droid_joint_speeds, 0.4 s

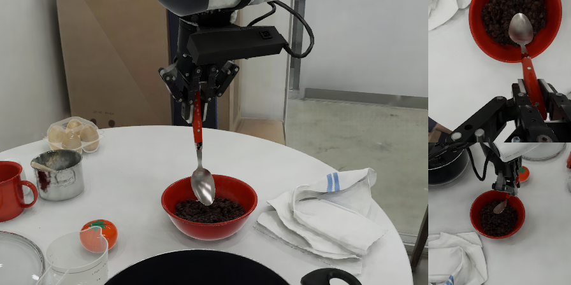R joints 10 30 -25 -112 17 152 4, 650 -163 197, 19 -8 -98, 47 88 2, 16. Camera 210 422 485, 51 -75 -42, -82 -57 0

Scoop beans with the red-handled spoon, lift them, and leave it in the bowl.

[0.35, 0.07, -0.35, -0.03, -0.06, -0.05, 0.83, 1.00]
